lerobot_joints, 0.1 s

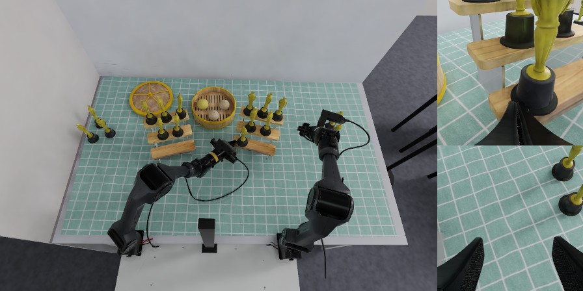R joints -17 95 -69 0 31 4, 424 -421 171, 59 -22 -78, -35 -94 0, 62. L joints -45 127 -68 0 -39 0, 413 -98 70, 69 -68 -27, -70 -71 0, 0. Camera -89 -18 1022, 46 -1 -89, 2 -100 2
{"right_j1.pos": -17.2, "right_j2.pos": 94.7, "right_j3.pos": -68.7, "right_j4.pos": 0.4, "right_j5.pos": 31.1, "right_j6.pos": 4.1, "right_grip.pos": 62, "left_j1.pos": -45.5, "left_j2.pos": 127.1, "left_j3.pos": -67.5, "left_j4.pos": 0.3, "left_j5.pos": -38.9, "left_j6.pos": 0.0, "left_grip.pos": 0}

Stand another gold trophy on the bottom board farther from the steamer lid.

{"right_j1.pos": -21.8, "right_j2.pos": 98.8, "right_j3.pos": -72.3, "right_j4.pos": -0.3, "right_j5.pos": 29.0, "right_j6.pos": 4.2, "right_grip.pos": 63, "left_j1.pos": -45.4, "left_j2.pos": 128.5, "left_j3.pos": -66.4, "left_j4.pos": 0.0, "left_j5.pos": -36.8, "left_j6.pos": -0.1, "left_grip.pos": 0}
